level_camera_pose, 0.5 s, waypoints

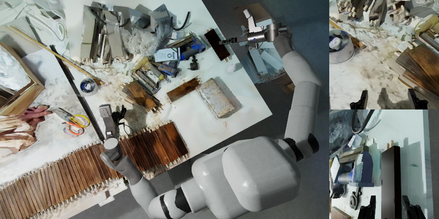R 317 1166 572, -80 59 9, 58 74 33, 47. L -250 1116 197, -9 61 79, 99 -4 15, 70. Camera 1209, 0 99 17, 100 0 0
R579791393420559509558574533047 L438779299491561579599496515070

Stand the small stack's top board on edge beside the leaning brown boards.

R586783397420559509558574533047
